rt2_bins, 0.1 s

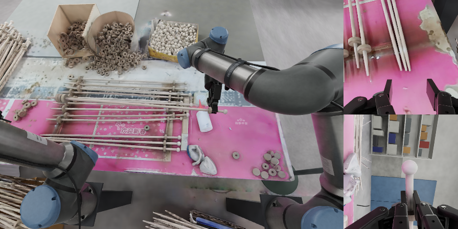R 376 -128 169, -100 1 0, 0 -12 99, 10. L 271 767 130, -6 -55 -83, -98 21 -7, 48. Camera 71 4 748, 43 6 -90, 7 -100 -4

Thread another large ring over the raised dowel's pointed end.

0 128 128 128 128 128 128 255 119 146 118 148 125 123 114
